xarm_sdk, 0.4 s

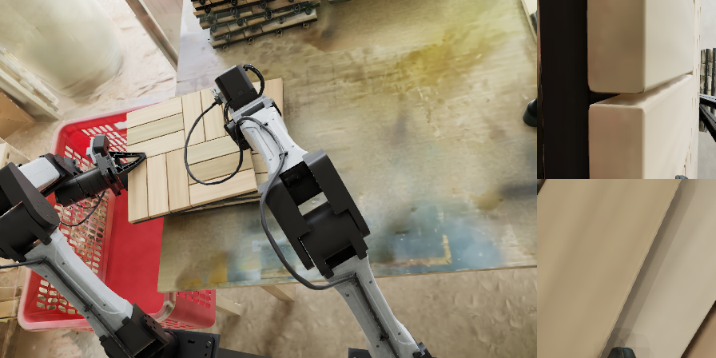R 472 101 76, 43 39 -82, 68 -74 1, 0. L 396 362 62, 58 -77 -28, 9 -28 96, 36. Camera -4 -213 857, 39 29 -88, 12 -96 -26
right.set_servo_cartesian([471.6, 101.4, 75.8, 179.3, -35.4, 43.0])
right.set_gripper_position(0)
left.set_servo_cartesian([395.6, 361.8, 62.1, 106.4, -5.1, 35.4])
left.set_gripper_position(309)

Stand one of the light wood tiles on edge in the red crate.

right.set_servo_cartesian([472.8, 95.4, 77.6, 179.1, -35.1, 42.6])
left.set_servo_cartesian([396.4, 361.4, 67.7, 106.1, -5.7, 35.5])
left.set_gripper_position(0)
